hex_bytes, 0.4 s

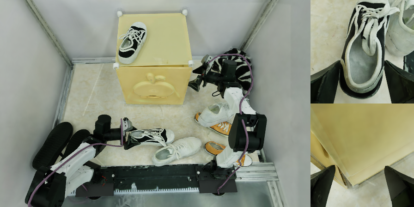R 187 770 565, -86 22 46, 48 2 88, 86. L -95 894 287, 93 32 19, 25 -14 -96, 70. Camera 996, 0 88 47, 100 0 0

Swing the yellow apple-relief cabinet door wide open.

80777A8227F38057FA0008E39F982C90C8AD837A85
